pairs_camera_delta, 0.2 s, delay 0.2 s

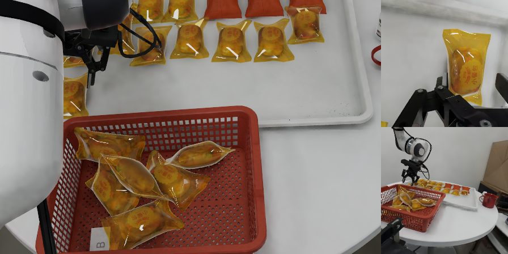R -228 -86 1154, -17 78 60, -98 -9 -17, 67. Camera 855, -12 -64 -76

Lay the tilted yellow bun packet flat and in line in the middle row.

position x=+1 y=-14 z=-8 rotation rx=+1.2 ry=+0.3 rz=-0.1 grip=-1
